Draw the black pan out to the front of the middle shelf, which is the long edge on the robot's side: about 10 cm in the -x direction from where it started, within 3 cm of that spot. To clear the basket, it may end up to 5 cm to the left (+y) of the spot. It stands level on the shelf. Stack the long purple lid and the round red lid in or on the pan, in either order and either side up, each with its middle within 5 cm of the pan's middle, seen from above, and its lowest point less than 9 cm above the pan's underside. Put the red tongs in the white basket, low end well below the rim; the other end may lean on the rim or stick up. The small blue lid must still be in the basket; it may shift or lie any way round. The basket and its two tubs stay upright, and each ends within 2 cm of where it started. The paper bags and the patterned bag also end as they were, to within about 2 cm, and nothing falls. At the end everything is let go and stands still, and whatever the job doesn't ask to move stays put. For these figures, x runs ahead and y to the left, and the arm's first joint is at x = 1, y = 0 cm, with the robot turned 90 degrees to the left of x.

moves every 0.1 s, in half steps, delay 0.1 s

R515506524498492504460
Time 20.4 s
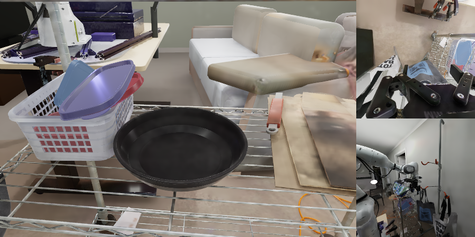C530 R367464380500600506599499516088e384380494

R529512551499484508460
R535512562498482510460
R539510577494476512460
R541510585491474515468
R543512591490472516477
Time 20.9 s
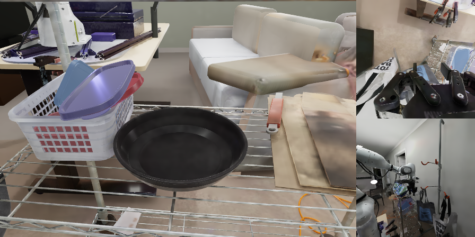C530 R373467387495600508597503524049e384381501

R532510572490478513487
R534512570490476513500
R537514568490474513500
R545518574490470516500
R535514559490476513500
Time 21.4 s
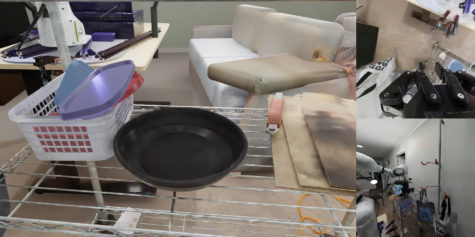C530 R381470401487599505592510537031e385386517

R539514558490474513500
R545516559491474515500
R553518562491470518500
R542514551493476513500
R547514549493476513500
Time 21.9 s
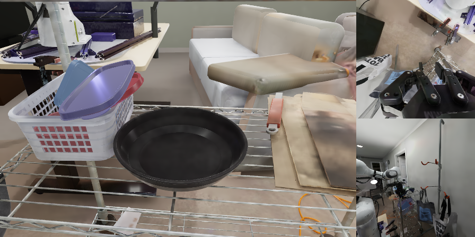C530 R391473411478598499584519551031e383393529

R555516548493476513500
R568520553494474515500
R556516544494480512500
R560518542494482512500
R566518540494480512500
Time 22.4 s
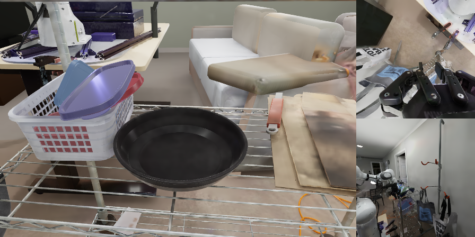C530 R402477419470595492572528564031e378397535

R578522540494476512500
R564518531495482509500
R569520524495482509500
R575522516496480511500
R591528514496478511500
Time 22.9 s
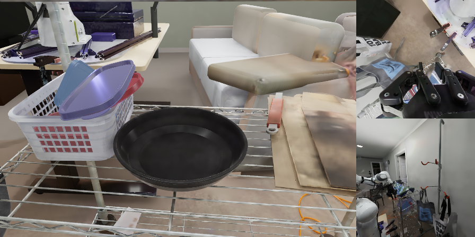C530 R414480425464592484559536573031e375398535

R577522510498484510500
R585522506499482508500
R592522503500480510500
R602524502499478511500
R585520500499484508500
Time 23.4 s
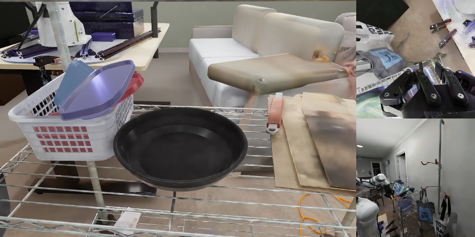C530 R427484427460588476544542579031e378394530

R586520498499482511500
R589522495497478513500
R597524493497474515500
R579520493496482511500
R581522491497480513500
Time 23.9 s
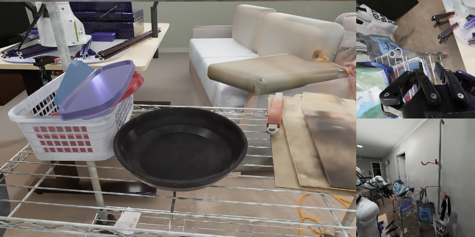C530 R442489428457585469528546584031e385388520

R585526488496476514500
R587526486496474514500
R594534489497470515500
R598538488498468517500
R585534490499474514500
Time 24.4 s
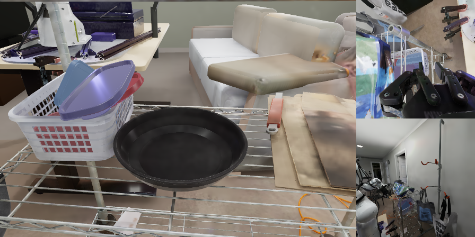C530 R455493427454578458507551586031e394384509

R588540491500472516500
R588542488499466518500
R588546488499462521500
R586550489500462523500
R581554489500462523500
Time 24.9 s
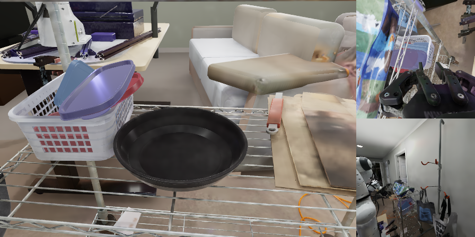C530 R469500424457569442477554581031e404382487

R574560489502464522500
R568562491500462523500
R564560490497462525500
R561556487496460527500
R561552487494458528500
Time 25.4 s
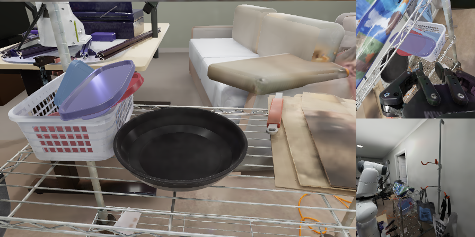C530 R481510422466563430448549570031e414389459

R560548482494456531500
R559546481494456531500
R560546479494454531500
R558544479493456529500
R543528483493468523500
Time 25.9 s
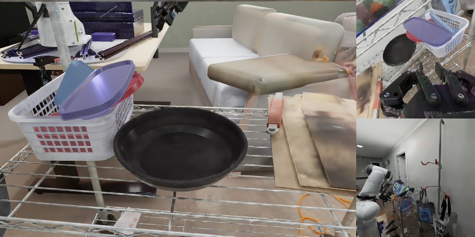C530 R491520420479556420423540549031e423397449

R540524483492472522500
R539518484492474519500
R537518483492474519500
R531514485493478516500
R527512486493482513500
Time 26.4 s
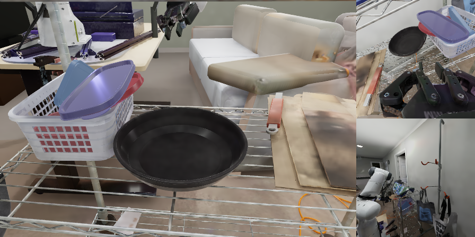C530 R497527418489552415410531531031e429403446

R526508487493484511500
R526508487493486511500
R527508489493486511500
R527508489495486509500
R524508488495486509500
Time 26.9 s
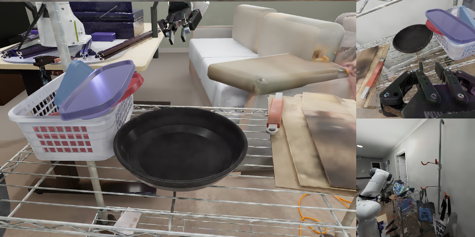C530 R500529418493550414407527523031e430405445

R518504491496490508500
R514500491497494505500
R512498493497496503500
R515496493
R512496493
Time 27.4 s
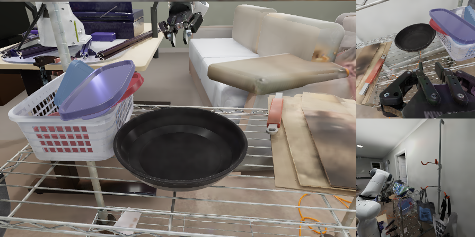C530 R501530417496550413405525519031e431406445

R511496494
R507498497
R503500497
hold
hold
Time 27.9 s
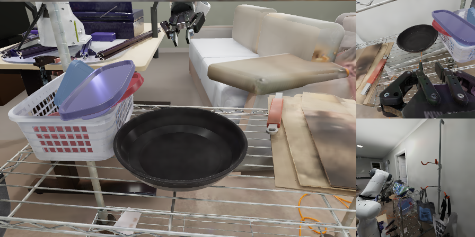C530 R502530416496549413405524518031e432406445

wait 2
R498506501502502499500e503502500
R495520497503508495500e510506502
R491542492506518488500e519514505
R484568487511528478500e530522509
R479590484513540469500e541530513
R475602476514550460500e548536518
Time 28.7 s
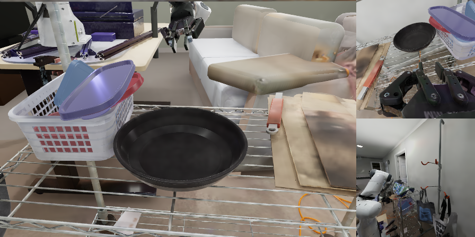C530 R501535414493550414407528524031e435408446

R476606468511558453500e554540526
R480602457504564445500e559544532
R490592446498566440500e561546538
R500578436491566435500e561546543
R512560426487566430500e557546549
